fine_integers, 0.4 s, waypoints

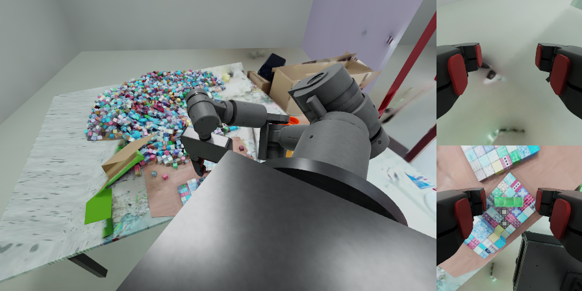R 418 -502 66, 2 -18 -98, -99 -16 1, 106. L 709 427 -12, 75 2 -67, 0 -100 -3, 106. Base. Head -59 46. Camera 106 -48 816, 37 -59 -71, -85 -53 -1
41820,-50213,6578,22899,-19569,2005,10600,70894,42664,-1185,-28395,167,-12700,10600,0,0,0,-10236,7986

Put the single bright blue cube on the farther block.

41862,-49826,8988,22905,-19581,1974,10600,70900,42684,-1173,-28403,188,-12698,10600,0,0,-1,-10217,7994
